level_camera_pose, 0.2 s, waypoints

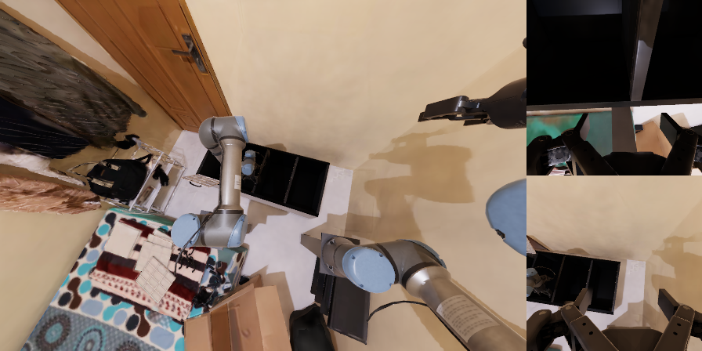R 391 322 238, 8 87 48, 98 1 -18, 88. L -231 1213 348, -15 85 -50, 94 -3 -33, 88. Camera 1598, -9 94 33, 100 10 0
R598581309508587548598501482088 L442803337485585450594497467088

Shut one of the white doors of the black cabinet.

L442807336486587453594497467088
